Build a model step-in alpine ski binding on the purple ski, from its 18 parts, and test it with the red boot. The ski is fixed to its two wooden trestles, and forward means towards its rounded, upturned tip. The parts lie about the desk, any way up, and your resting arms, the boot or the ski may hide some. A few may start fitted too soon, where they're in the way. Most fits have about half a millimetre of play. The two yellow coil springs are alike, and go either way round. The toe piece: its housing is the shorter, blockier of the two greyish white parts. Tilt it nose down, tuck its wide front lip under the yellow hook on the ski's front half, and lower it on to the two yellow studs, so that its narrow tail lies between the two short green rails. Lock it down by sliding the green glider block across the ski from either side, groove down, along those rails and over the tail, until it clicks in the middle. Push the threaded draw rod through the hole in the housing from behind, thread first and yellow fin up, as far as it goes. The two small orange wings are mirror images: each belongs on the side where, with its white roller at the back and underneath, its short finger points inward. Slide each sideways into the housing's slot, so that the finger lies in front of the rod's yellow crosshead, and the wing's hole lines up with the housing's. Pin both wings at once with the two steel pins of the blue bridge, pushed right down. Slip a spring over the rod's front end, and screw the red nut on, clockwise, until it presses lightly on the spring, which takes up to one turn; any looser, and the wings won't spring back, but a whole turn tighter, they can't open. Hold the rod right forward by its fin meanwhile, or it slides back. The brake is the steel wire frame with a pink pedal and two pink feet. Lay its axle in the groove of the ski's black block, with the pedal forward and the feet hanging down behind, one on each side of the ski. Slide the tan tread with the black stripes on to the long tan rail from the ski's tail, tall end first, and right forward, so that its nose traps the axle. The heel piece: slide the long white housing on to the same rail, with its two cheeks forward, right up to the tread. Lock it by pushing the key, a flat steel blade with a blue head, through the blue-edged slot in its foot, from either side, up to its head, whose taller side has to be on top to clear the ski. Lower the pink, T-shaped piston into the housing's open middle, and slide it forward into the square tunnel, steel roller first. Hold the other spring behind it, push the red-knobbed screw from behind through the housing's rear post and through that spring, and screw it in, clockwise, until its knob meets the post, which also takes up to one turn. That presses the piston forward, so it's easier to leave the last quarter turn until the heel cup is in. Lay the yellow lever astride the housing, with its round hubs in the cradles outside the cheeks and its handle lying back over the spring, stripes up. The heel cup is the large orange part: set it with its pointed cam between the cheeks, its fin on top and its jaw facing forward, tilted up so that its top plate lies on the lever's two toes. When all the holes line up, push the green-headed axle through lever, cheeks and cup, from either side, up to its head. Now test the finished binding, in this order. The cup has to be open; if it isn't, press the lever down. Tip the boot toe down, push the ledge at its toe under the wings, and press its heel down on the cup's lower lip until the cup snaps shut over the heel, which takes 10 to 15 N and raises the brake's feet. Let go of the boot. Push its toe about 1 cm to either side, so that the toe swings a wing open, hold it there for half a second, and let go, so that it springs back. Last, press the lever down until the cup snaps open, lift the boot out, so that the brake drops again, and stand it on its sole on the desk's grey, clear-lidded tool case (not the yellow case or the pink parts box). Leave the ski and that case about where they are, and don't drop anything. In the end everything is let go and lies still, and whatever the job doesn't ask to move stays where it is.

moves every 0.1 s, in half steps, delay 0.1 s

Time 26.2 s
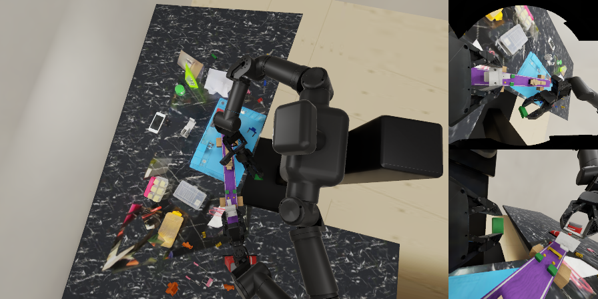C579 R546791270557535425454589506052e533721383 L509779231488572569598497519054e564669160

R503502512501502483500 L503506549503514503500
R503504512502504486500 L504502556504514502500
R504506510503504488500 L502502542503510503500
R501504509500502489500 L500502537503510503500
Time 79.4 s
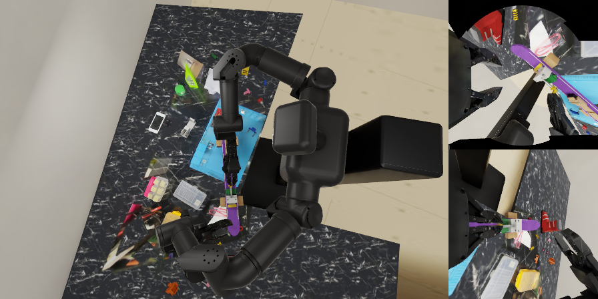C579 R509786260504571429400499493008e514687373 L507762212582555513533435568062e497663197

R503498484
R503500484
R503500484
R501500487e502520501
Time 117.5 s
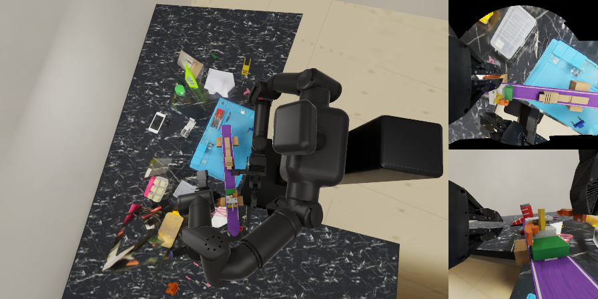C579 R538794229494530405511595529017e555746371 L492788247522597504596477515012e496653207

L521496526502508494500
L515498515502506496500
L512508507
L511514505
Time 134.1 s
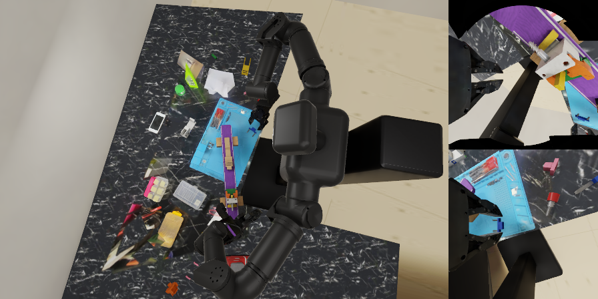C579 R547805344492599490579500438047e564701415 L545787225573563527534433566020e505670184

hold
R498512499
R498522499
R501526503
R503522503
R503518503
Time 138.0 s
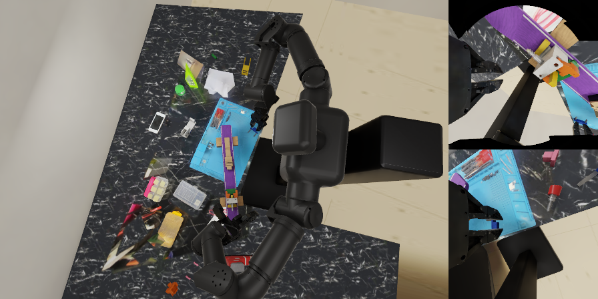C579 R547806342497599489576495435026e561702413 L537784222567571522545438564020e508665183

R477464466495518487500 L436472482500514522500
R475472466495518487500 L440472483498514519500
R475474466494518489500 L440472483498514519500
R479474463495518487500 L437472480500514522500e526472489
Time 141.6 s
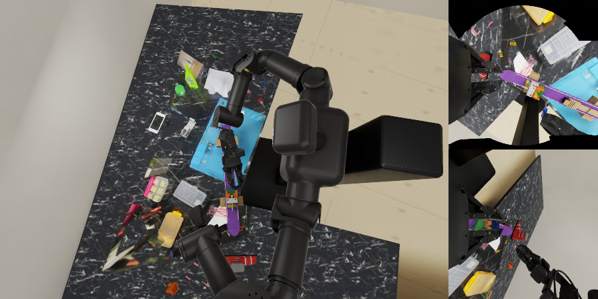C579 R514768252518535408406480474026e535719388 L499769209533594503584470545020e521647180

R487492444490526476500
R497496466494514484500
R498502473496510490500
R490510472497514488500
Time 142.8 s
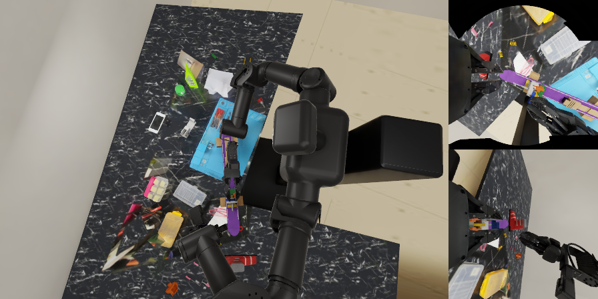C579 R510773240504527404400497496026e537729380 L499769209533594503584470545020e521647180

R503508497
R501504498
R503500499
hold
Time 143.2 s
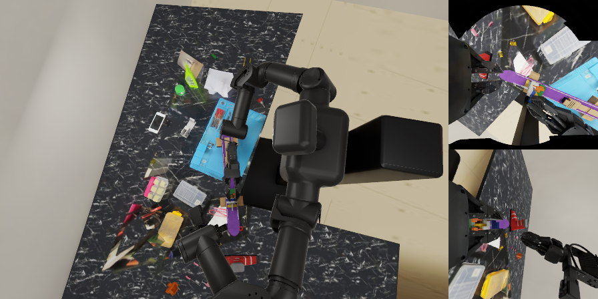C579 R510775240504527404400498495026e537730379 L499769209533594503584470545020e521647180

R503498497
R502498496
R501496498
R501496498
R503496499
R503496499
R501496498
R501496498
R503496499
R503496499
R501496498
R504498500499496497500
R506498501501494494500
R503498499502496496500
R498500499
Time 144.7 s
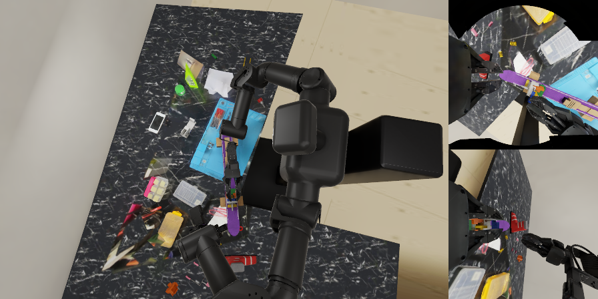C579 R511775240507528404400500493026e537730379 L499769209533594503584470545020e521647180

R498504499
R499508497
R502508496
R503512499
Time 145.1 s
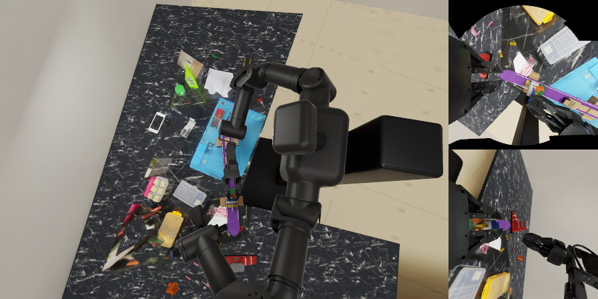C579 R511777240507528404400500493026e537730378 L499769209533594503584470545020e521647180

R503506499
hold
hold
hold
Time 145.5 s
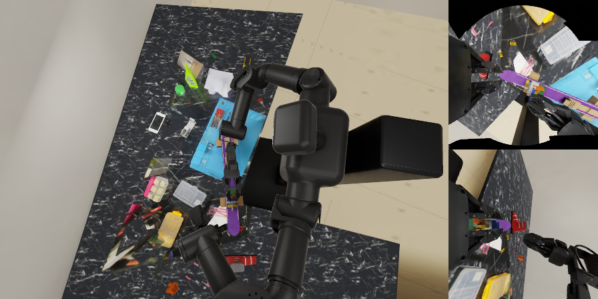C579 R511777240507528404400500493026e537731378 L499769209533594503584470545020e521647180

R500508500
R502516501
R502512501
R502512501
R500512500
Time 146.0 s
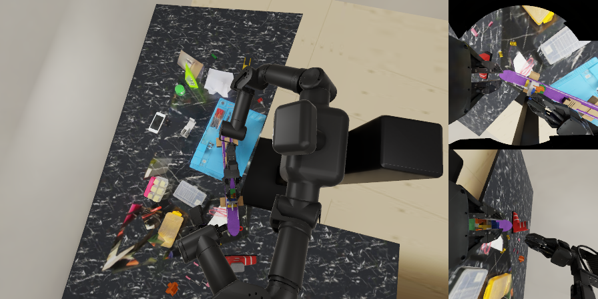C579 R511780240507528404400500492026e538731377 L499769209533594503584470545020e521647180

R500514500
R502510501
R502510501
R500512500
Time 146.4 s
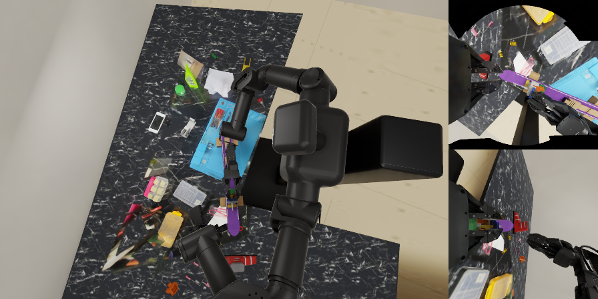C579 R511782240507528404400500492026e538732376 L499769209533594503584470545020e521647180

R500510500
R502504501
hold
hold
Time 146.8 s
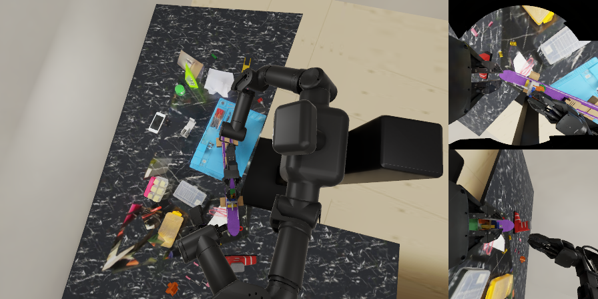C579 R511783240507528404400500492026e538733376 L499769209533594503584470545020e521647180

hold
R502502501500500500514
R502500501500500500509
R500500500500500500506
hold
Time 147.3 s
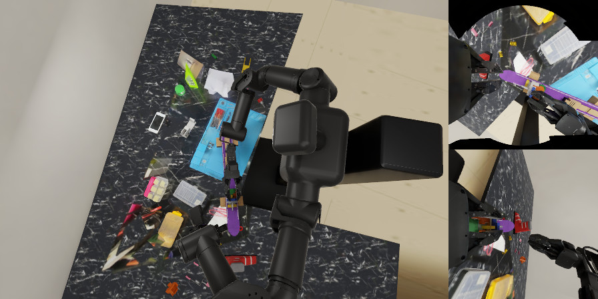C579 R511783240508528404400500492034e538733376 L499769209533594503584470545020e521647180

hold
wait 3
R497494512 L483522488500502504522
R497492523 L467546480501504509522
R496490529 L463558474502504512515
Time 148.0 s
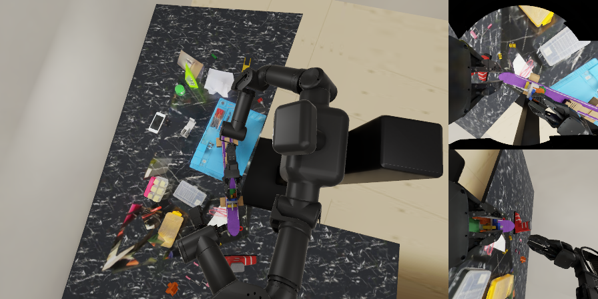C579 R511783242507528404400500492034e539732377 L495773208529596502586473543036e520649179

R497490516 L481538483501502507505
R495492517 L481538483499502506500
R494494524498502499500 L466550479500504511500
R490496528 L463558475502504510500
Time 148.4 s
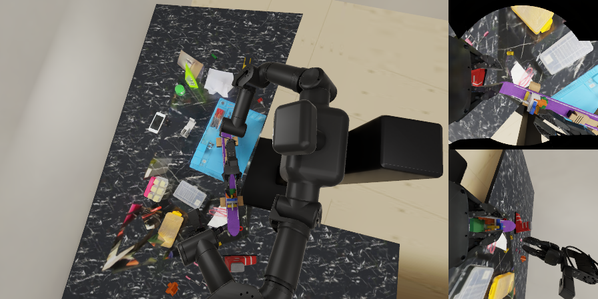C579 R510782247507528404400500493034e540731380 L489782203522597501589479541040e519655177

R495496517 L478536484502504505500
R498494506 L478536484499502506500e498532488
R499494502 L466548479500504511500e497542488
R498494499 L466556477502504512500
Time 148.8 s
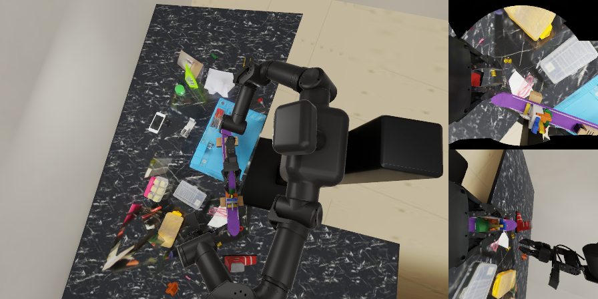C579 R510783249506528404400500493034e541730382 L482791200516599501592485537040e517661176

R498494499 L478538484501502507500
R498496499 L482530486500502504500
R498496499 L478530486499504506500
R498496499 L482528486500502504500
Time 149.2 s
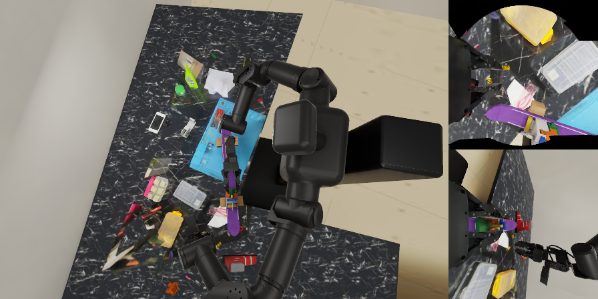C579 R510782249506528404400500493034e541730382 L478798197511599501593489535040e516667175

R498496499 L486524487500502504500
R498496499 L487518490
L492514492501500503500
L490512493
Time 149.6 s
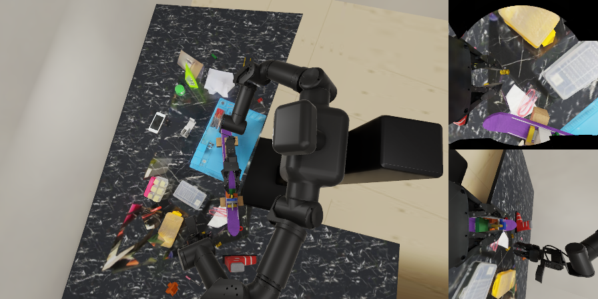C579 R510782249506527404400500493034e541730382 L475802195509600502594491533040e514669176

L492510492501500503500
L492508494
L492508494499500502500
L492510494498502504500
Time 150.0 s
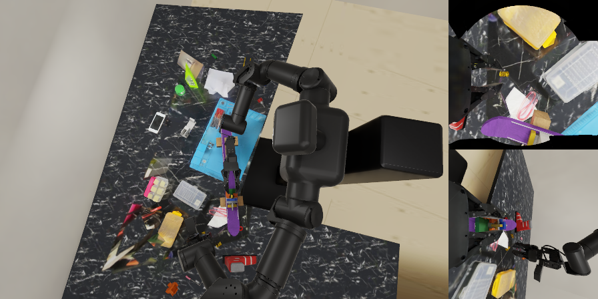C579 R510782249506527404400500493034e541730382 L474804194508600502594492533040e514671176

L493508495
L497504497
hold
hold
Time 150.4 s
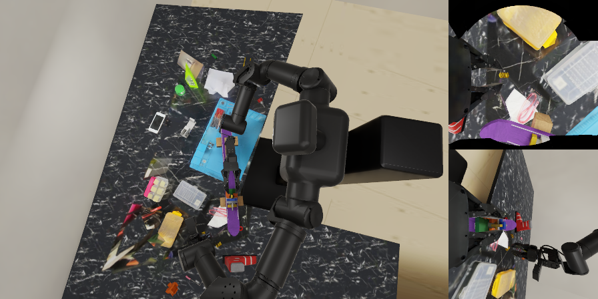C579 R510782249506527404400500493034e541730382 L474805194507600502594493533040e514671176

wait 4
L500512500
L498522499502502501500
L503524499501504498500
L503520497
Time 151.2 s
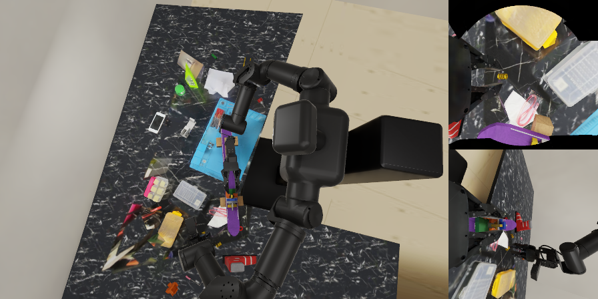C579 R510782249506527404400500493034e541730382 L473808194506600502595493531040e513673176

L500516500500502500500
L501510498
L501508498
L500508500
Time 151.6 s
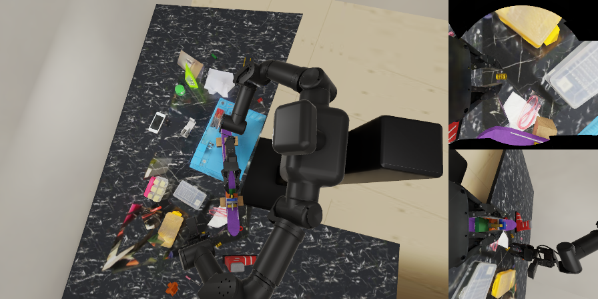C579 R510782249506527404400500493034e541730382 L473811194506600502595494530040e511675177

L502510501
L502512501
L502510501
L502504501
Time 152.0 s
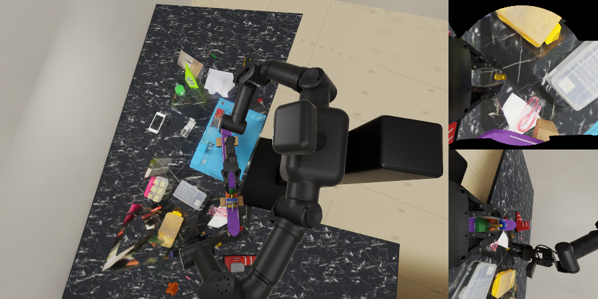C579 R510782249506527404400500493034e541730382 L473813193506600502595494530040e511676178

hold
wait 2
L499500502500500500494
L500500500500500500494
L502500501500500500488
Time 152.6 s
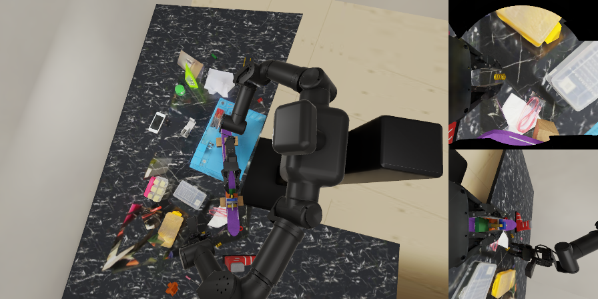C579 R510782249506527404400500493034e541730382 L473813194506600502595494530037e510676178

L502500501500500500488
L502500501500500500488
L502500501500500500488
L502500501500500500488
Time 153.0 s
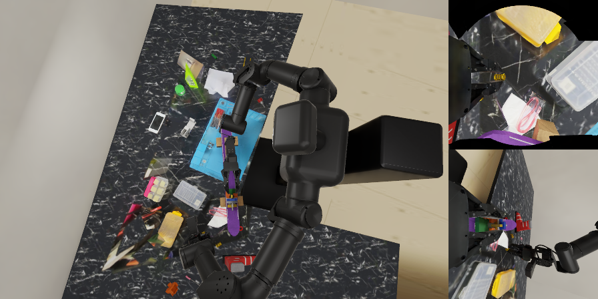C579 R510782249506527404400500493034e541730382 L473813194506600502595494530022e510676178

L502500501500500500488
L502500501500500500490
L502500501501500498494
L503500499501500498494
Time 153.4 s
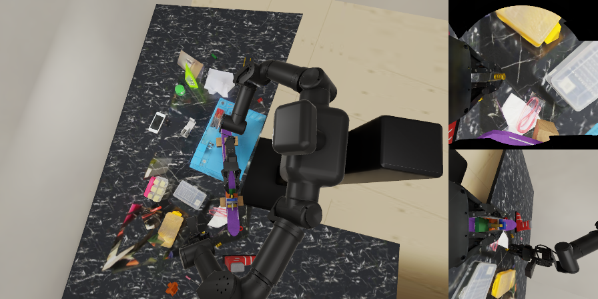C579 R510782249506527404400500493034e541730382 L473813194506600502595494530020e510676178

L501500498500500500494
L499500497500500500504
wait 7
L508466506501502498500
L519432512501504494500
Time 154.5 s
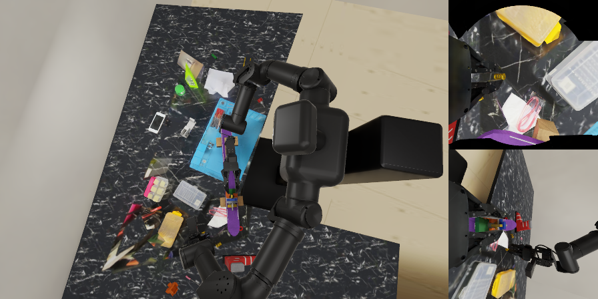C579 R510782249506527404400500493034e541730382 L474811193508600502595492530020e511674178

L531438529502506490500
L543458538504508486500
L555470539503510482500
L531480524502506490500
